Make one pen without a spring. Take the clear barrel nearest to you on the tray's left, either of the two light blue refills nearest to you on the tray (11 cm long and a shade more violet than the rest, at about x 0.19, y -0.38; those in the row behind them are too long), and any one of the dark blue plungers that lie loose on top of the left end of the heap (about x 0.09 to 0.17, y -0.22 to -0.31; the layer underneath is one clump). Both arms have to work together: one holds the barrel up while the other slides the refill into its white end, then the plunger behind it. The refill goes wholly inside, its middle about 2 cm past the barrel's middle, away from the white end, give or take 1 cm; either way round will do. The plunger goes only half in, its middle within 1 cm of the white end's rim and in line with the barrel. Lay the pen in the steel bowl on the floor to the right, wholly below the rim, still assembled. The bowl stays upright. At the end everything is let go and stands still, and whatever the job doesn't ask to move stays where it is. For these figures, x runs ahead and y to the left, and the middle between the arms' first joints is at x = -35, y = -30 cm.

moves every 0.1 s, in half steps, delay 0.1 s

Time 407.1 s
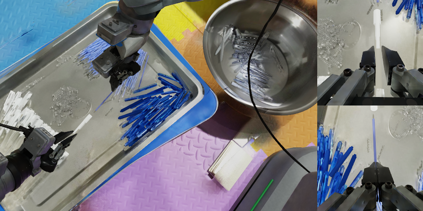C576 R471668304469587461422501562002e581581346 L449668277542574552578499438011e468603164

hold
hold
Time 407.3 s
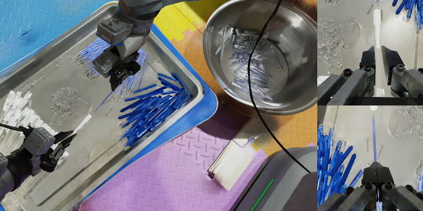C576 R471668304469587461422500563002e581581346 L448668277542574552578500438011e468603164

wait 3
R495498497502500499499
R491498495
R485498489
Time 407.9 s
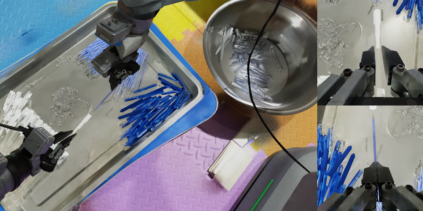C576 R470668304469587462422500563002e580581345 L448668277542574553578500438011e468603164

R487500487e480482491
R486500480e478480489
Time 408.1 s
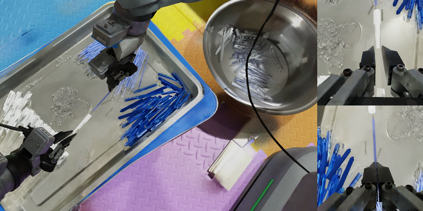C576 R469667303470587462422500563002e578580345 L448668277542574553578500438011e468603164

R486500483
R481500477
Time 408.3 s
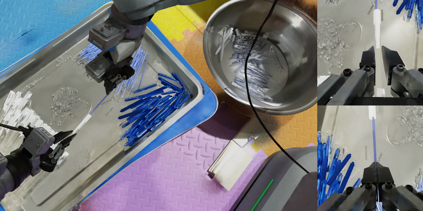C576 R467667301470587462422500563002e576578344 L448668277542574553578500438011e468603164

R476500471
R475500466
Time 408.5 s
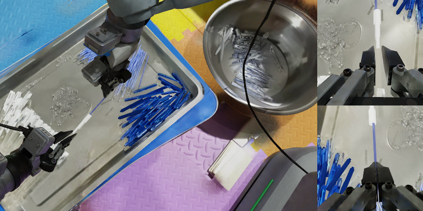C576 R465667299470587462422500563002e574578343 L448668277542574553578500438011e468603164

R475500466e465486480
R476500468e468482480
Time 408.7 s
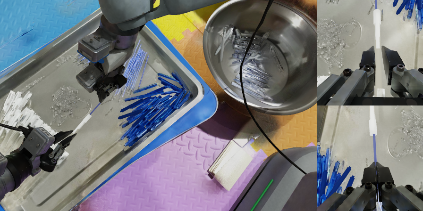C576 R463667295470587462422500563002e571578341 L448668277542574553578500438011e468603164

R478500477
R483500483
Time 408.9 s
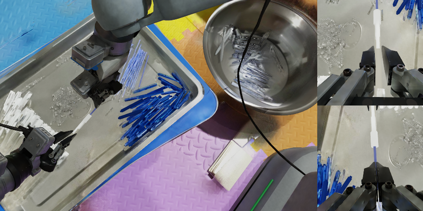C576 R460667292470587462422500562002e568576339 L448668277542574553578500438011e468603164

R487500485
R494500492
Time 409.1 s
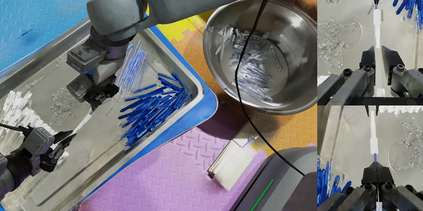C576 R459667290470587462422500562002e566576338 L448668277542574553578500438011e468603164

R498500494e492488494
Re495488497
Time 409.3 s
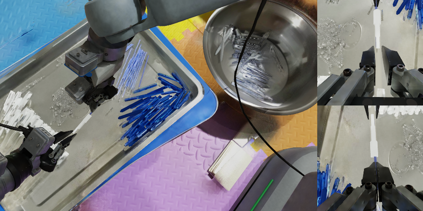C576 R458667289470587461422501563002e565576337 L448668277542574553578500438011e468603164

hold
hold
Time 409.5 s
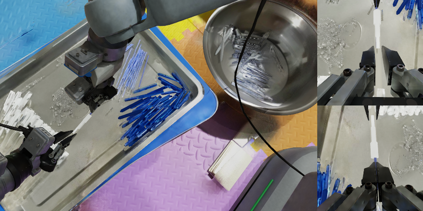C576 R458667289470587462422500563002e565575337 L448668277542574553578500438011e468603164

hold
R500500500502500499519
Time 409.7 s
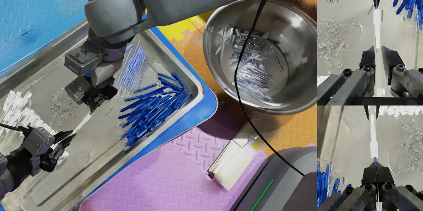C576 R458667289470587462422500563002e565575337 L448668277542574553578500438011e468603164

R500500500502500499519
R508486509500500500530
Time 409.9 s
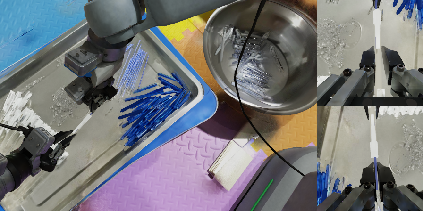C576 R458667289470587462422500563010e565575337 L448668277542574553578500438011e468603164

R518472522500502500519
R550478526502520499511e557464534 Le494482499
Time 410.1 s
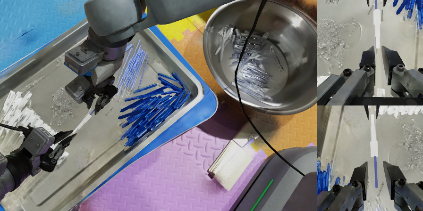C576 R460665292469588463423500563031e568573339 L448668277542574553578500438011e468602164

R579492523500534497500e585472546 Le494480499
R607518515503540495500 L498498494505502496490
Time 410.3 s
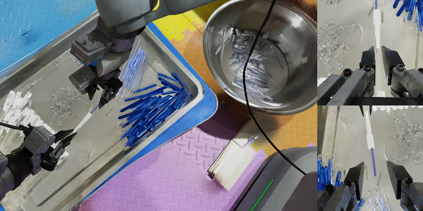C576 R463663295465587466430500571033e573571342 L449668277542574553578499438011e468602164

R607526507502544496500 L499492498512502490490
R592534491500536497500 L499488498523500481490
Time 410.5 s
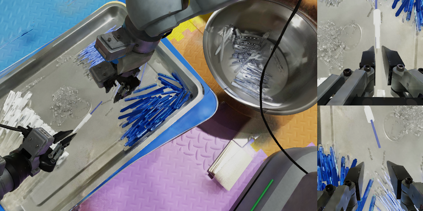C576 R473665299461588473443500582033e582570346 L449667277544571554578500437011e468602164

R577540496502528496500e544490513 L500482500531500474490
R547540494500514497500e515490503 L495484497534498472490
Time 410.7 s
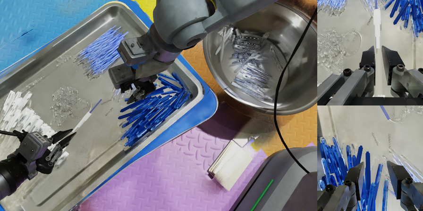C576 R481669299459589479454500589033e589569349 L449665277550562560577500436011e469604163

R525534495 L494484499535496471490
R509518498 L493488498528496474490e504520517
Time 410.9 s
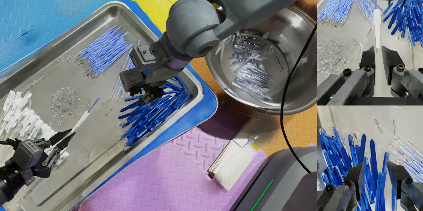C576 R485672299458589480458500591033e590569349 L449662277556549567577500436011e470607164

R505508496e482470491 L493490498523498478490e501512523
R502502496e479458487 L493494501515500487490
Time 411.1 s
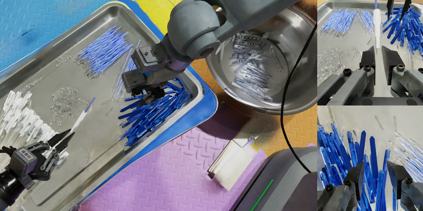C576 R485674298458589480458501591033e590568349 L449660277559536572577500436011e470610166

L493498501509498492490
L496498501505498496490
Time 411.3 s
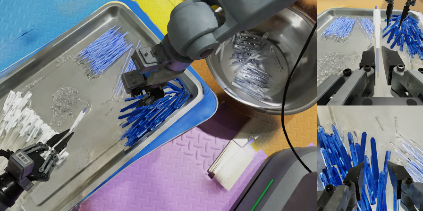C576 R485674298458589481458500591033e588564348 L449660277561530573577500436011e470611168

R502500496e492488496 L496498501
Re492484494 L498496504
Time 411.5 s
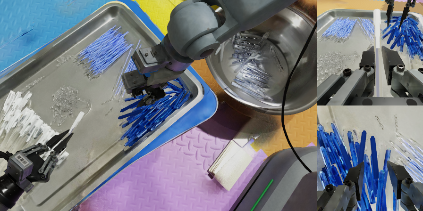C576 R485674298459589481458500591033e588564348 L449660277561529574577499437011e470612168

L498496504
L498496504
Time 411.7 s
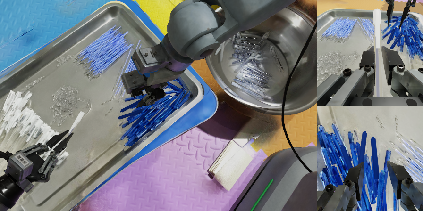C576 R485674298458589481458500591033e587563347 L449660277561529574577499437011e470612168

hold
hold
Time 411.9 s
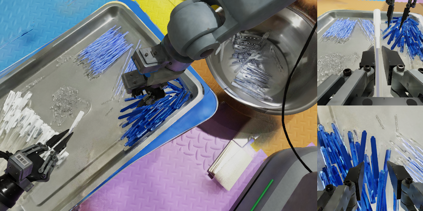C576 R485674298459589481458500591033e587562347 L449660277561529574577499437011e470611168

hold
hold
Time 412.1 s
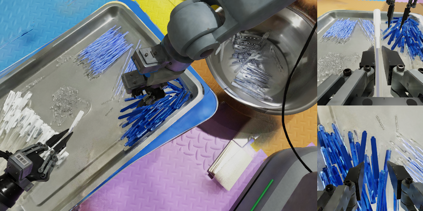C576 R485674298459589481458500591033e587562347 L449660277561529574577500437011e470611168

hold
R498512501500498500481
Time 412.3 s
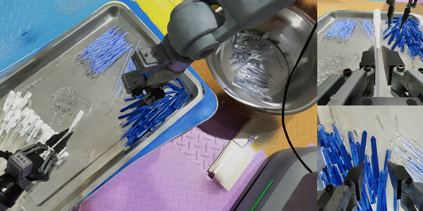C576 R485674298459589481458500591033e587562347 L449660277561529574577500437011e470611168

R497524500500494500481
R495530504502494499486e473484486
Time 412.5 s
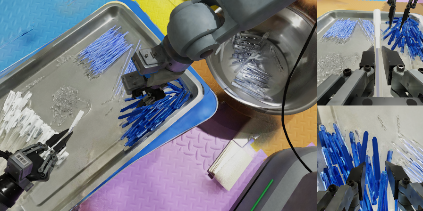C576 R485675298459589480456500590024e586562347 L449660277561529574577500437011e470611168

R497526505e470476483
R498516510502498499500
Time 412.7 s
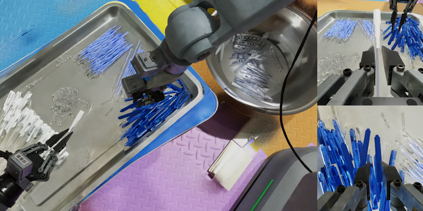C576 R485678297460589479454500589015e583561345 L449660277561529574577500437011e470611168

R499512511 Le493484501
R496506508501500502485 Le493484501
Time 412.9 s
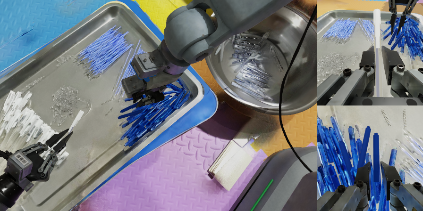C576 R485679297460589478454501589015e582560345 L449659277561528574578500437011e470611168

R498504504501500502486e492488494 L499504496
R500502503500500500492e492488494
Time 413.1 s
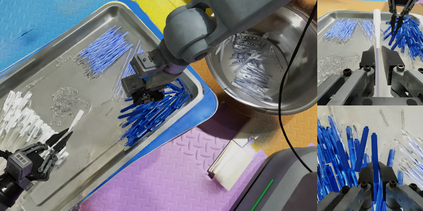C576 R485680298460589478454500589008e582560344 L449660277561529574577500437011e470609168

R503502503502500499495
R501502504500502500495
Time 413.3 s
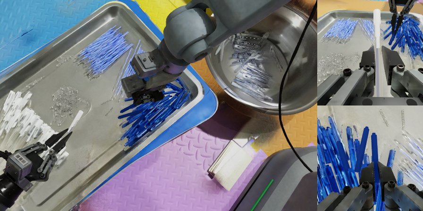C576 R485680298460589478453500589006e581559344 L448660277561529574577500437011e470609168

R501502504500500500495
R501480502 L500502500495500504490
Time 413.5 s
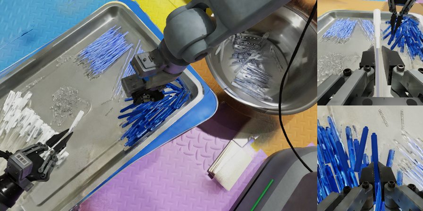C576 R485680298460589479454500589006e581559344 L449660277561529574577499437011e469609168

R498460501 L500506500489500509490
R475444508497482505495 L503512500478500518490
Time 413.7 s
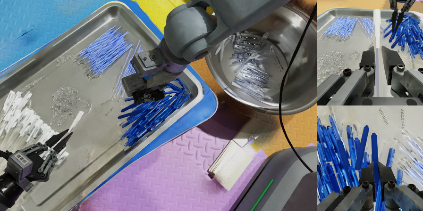C576 R485678298460589478454501589006e582558344 L448661277560532574578499437011e469608167

R455440509492466509495e487464485 L504516502471502524490
R435460528492458512495e467488483 L508514504466504528490
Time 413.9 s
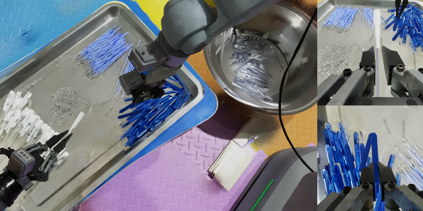C576 R483673297461588472445502584006e582555343 L447663276556543571578499438011e469605165

R429480536493452514495 L509514505465502529490
R436494535493460511495 L508512504472502526490
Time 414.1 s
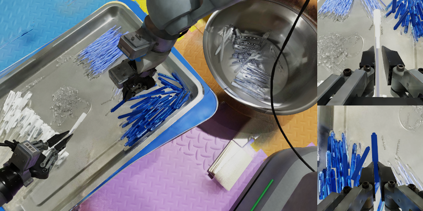C576 R477669298463585462431503572006e578554341 L447666277551557564578499438011e467601164

R442494530495466509495 L510508502478504521490
R453496513498480507495 L508508501483502514490e492470506
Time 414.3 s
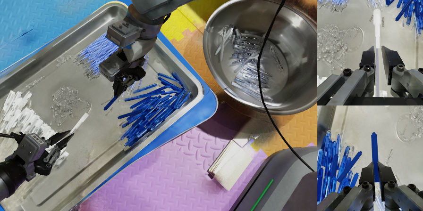C576 R472668300467583454421502561006e573557339 L447667277546567558578500438011e467597163

R460498499499494506495e478528492 L505504503489502509490e492474506
R480496491e493518501 L504504499495502504490
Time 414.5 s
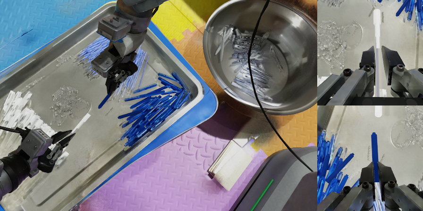C576 R468668301468582452418501557006e569560338 L448667277543572554578500437011e466595164

R492496494
R497496500
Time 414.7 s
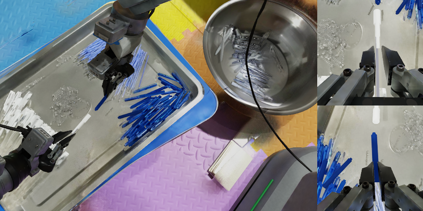C576 R466668300468581452417500556006e569562338 L448668277543573553578500437011e466593164

R498498501
hold
R498498501
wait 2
R495498497
R492496491
R490496488502500499495
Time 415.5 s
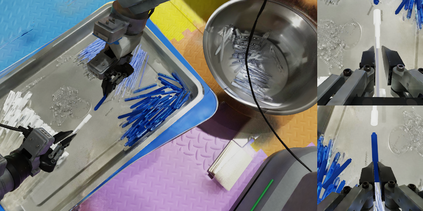C576 R466668300467581452417500556006e569562338 L448668277543573553578500437011e466593164

R491498486
R491498489
